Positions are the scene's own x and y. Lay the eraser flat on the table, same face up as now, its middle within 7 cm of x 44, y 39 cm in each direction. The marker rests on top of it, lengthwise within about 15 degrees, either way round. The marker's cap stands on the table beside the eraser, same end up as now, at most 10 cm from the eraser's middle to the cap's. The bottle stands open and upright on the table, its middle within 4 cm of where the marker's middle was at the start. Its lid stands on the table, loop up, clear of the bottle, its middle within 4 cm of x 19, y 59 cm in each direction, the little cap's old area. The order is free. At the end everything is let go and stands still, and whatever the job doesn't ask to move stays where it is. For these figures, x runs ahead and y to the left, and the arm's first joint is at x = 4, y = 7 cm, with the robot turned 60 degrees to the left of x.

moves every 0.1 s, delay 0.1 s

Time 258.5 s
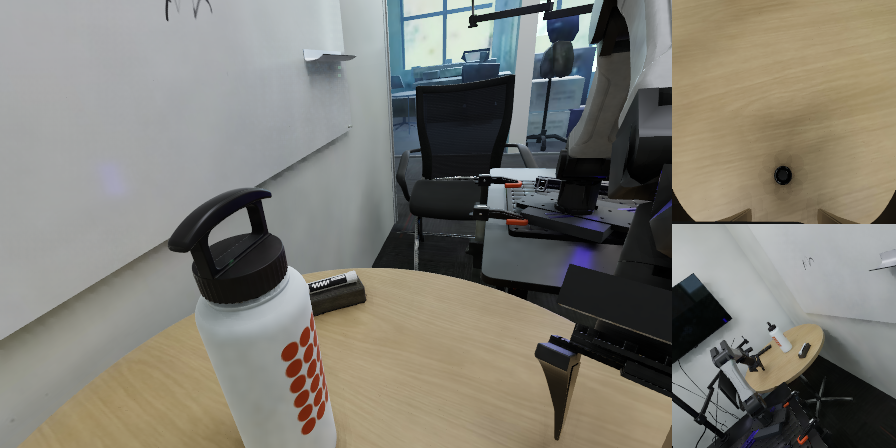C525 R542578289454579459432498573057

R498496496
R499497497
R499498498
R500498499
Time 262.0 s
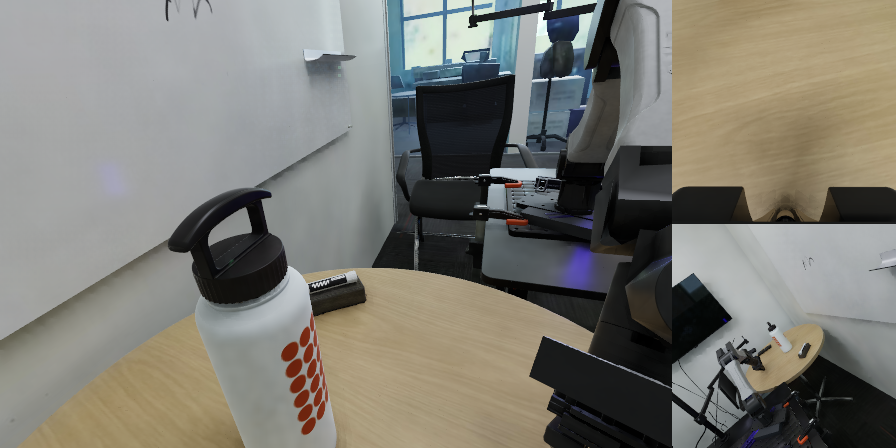C525 R535586282453577457432499573014

R491476509497506501490
R484472520498511501490
R471466538498516501490
R461461552497519503490
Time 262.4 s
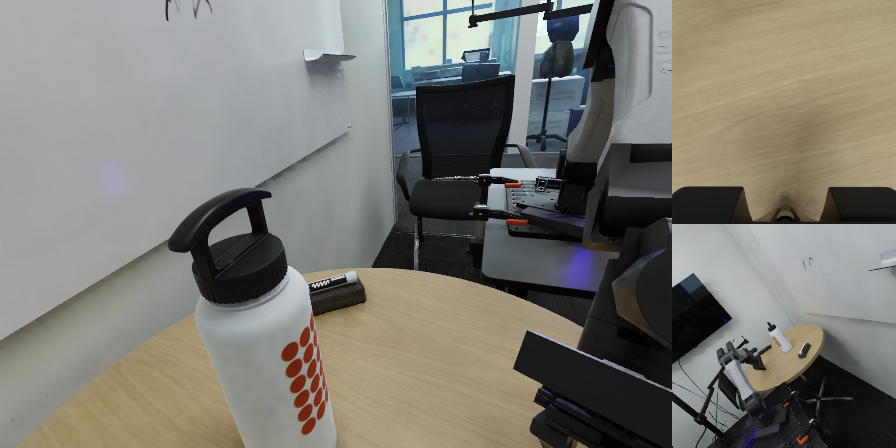C525 R532585286452578460436500577014

R456464563497521503490
R456472568499521502490
R459483568500520501490
R461489568501519500490
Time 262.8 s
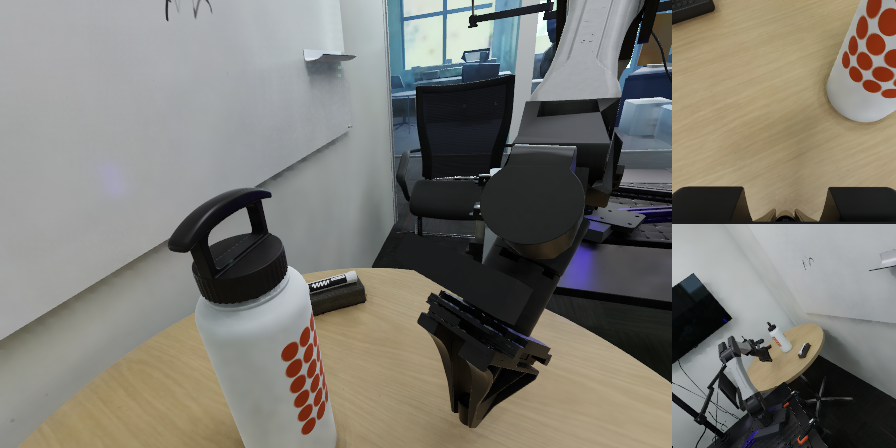C525 R514577305442576470454500589014

R462494567501518500490
R461496565501518500490
R461500563501517500490
R460505560501517500490
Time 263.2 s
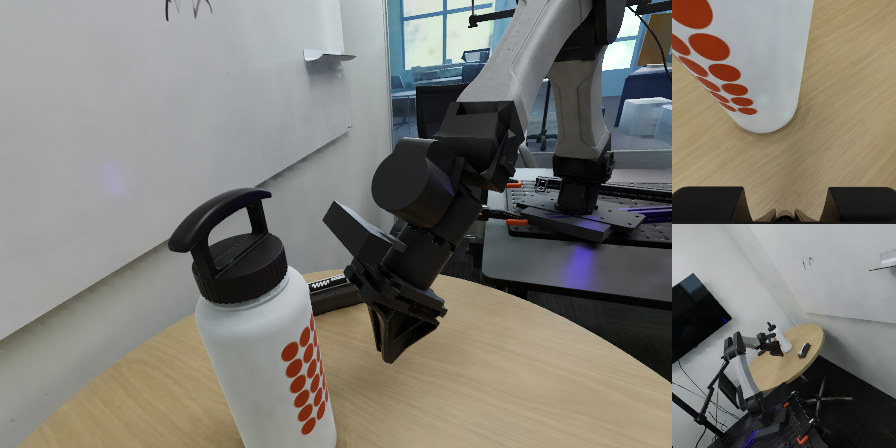C525 R499578326438577482472500596014

R465511551501516500490
R468517541501515499490
R480518525501511499490
R489515513500509500490
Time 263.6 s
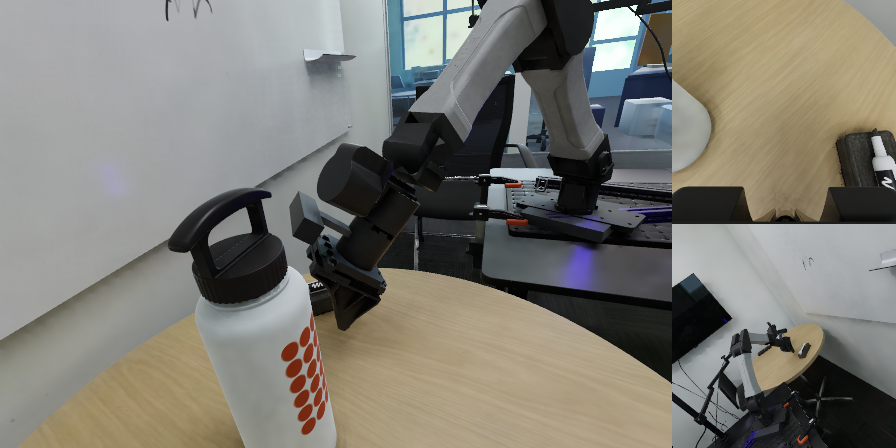C525 R489582341437577492486499599014

R496511505500506500490
R498509501500504501490
R498506501500504501490
R499504502500503501490
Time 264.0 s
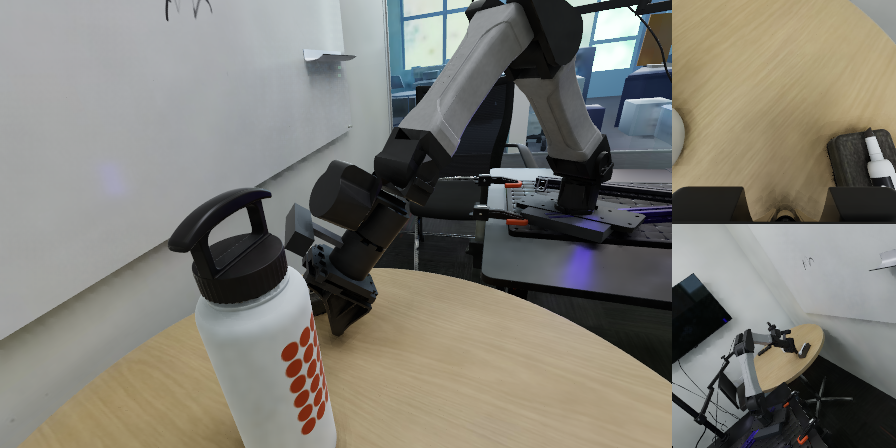C525 R487586342437578494490500599014

R501502502501503500490
R501501502501503500490
R501501502501503500490
R501501502
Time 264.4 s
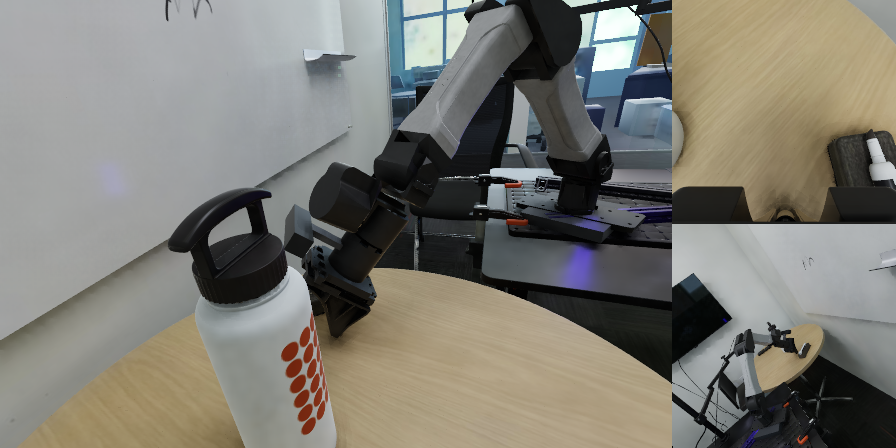C525 R486587342437577494491500600014

R502501502
R502501501
R502502501
R502501501
